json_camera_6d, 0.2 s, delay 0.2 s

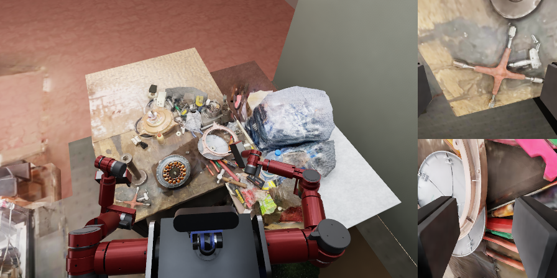R 144 99 1380, -32 10 94, 41 91 4, 37. L -470 243 1212, -2 52 85, 100 -7 6, 78. Camera 1315, 0 -53 -85
{"right": {"position": [0.144, 0.099, 1.380], "rotation": [0.856, -0.394, 0.335, 0.406, 0.913, 0.037], "gripper": 0.037}, "left": {"position": [-0.470, 0.243, 1.212], "rotation": [-0.092, -0.850, 0.519, 0.996, -0.068, 0.064], "gripper": 0.078}}

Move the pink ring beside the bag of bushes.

{"right": {"position": [0.143, 0.088, 1.390], "rotation": [0.867, -0.375, 0.328, 0.377, 0.924, 0.061], "gripper": 0.036}, "left": {"position": [-0.470, 0.243, 1.212], "rotation": [-0.092, -0.850, 0.519, 0.996, -0.068, 0.064], "gripper": 0.078}}
